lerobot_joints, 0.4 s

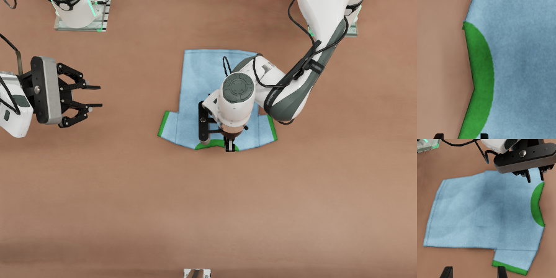R joints 4 20 8 -82 36 86 -80, 555 -246 391, -35 58 -73, 93 10 -37, 39. L joints -30 39 -9 -88 7 127 45, 555 85 98, 0 -2 -100, -100 -3 0, 33. Camera 873 28 1040, -32 -1 -95, -2 100 0
{"right_j1.pos": 3.8, "right_j2.pos": 19.9, "right_j3.pos": 8.5, "right_j4.pos": -81.8, "right_j5.pos": 36.3, "right_j6.pos": 86.1, "right_j7.pos": -80.4, "right_grip.pos": 44, "left_j1.pos": -30.2, "left_j2.pos": 39.3, "left_j3.pos": -9.2, "left_j4.pos": -88.2, "left_j5.pos": 7.3, "left_j6.pos": 127.3, "left_j7.pos": 44.9, "left_grip.pos": 37}

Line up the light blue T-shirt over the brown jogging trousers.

{"right_j1.pos": 3.9, "right_j2.pos": 20.0, "right_j3.pos": 8.6, "right_j4.pos": -81.9, "right_j5.pos": 36.3, "right_j6.pos": 86.1, "right_j7.pos": -80.4, "right_grip.pos": 43, "left_j1.pos": -30.3, "left_j2.pos": 38.8, "left_j3.pos": -9.1, "left_j4.pos": -88.7, "left_j5.pos": 7.3, "left_j6.pos": 127.3, "left_j7.pos": 44.7, "left_grip.pos": 37}
